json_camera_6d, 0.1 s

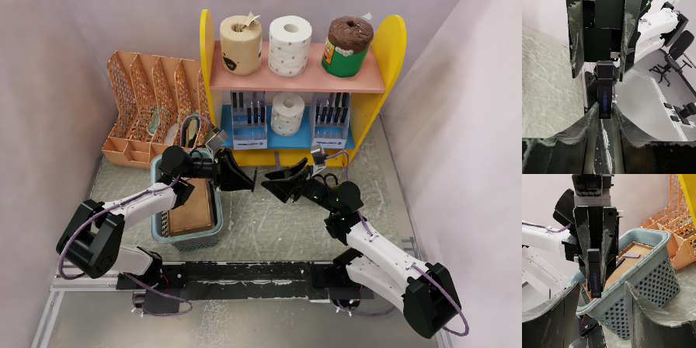R 21 12 755, -87 -49 -5, 19 -44 88, 46. L -30 24 762, 99 6 -15, -16 44 -89, 13. Camera 951, 3 -51 -86
{"right": {"position": [0.021, 0.012, 0.755], "rotation": [0.452, -0.754, -0.477, 0.195, -0.439, 0.877], "gripper": 0.046}, "left": {"position": [-0.030, 0.024, 0.762], "rotation": [-0.012, -0.897, -0.441, -0.158, 0.437, -0.885], "gripper": 0.013}}

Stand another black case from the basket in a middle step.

{"right": {"position": [0.010, 0.004, 0.745], "rotation": [0.445, -0.760, -0.475, 0.162, -0.453, 0.877], "gripper": 0.046}, "left": {"position": [-0.030, 0.024, 0.762], "rotation": [-0.012, -0.897, -0.441, -0.158, 0.437, -0.885], "gripper": 0.000}}
